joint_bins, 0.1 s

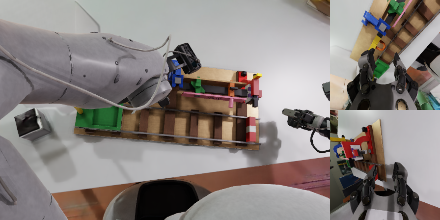R joints 41 -30 -99 -107 51 -24 -8, 332 -321 77, 48 50 -72, -17 -75 -64, 46. L joints -43 -65 59 -116 -20 7 -21, 373 109 184, 21 -26 -94, -86 -50 -6, 49. Camera 155 195 868, 23 -14 -96, -3 -99 14

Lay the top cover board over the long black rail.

129 123 127 139 135 132 140 119 122 146 138 119 128 135 129 136
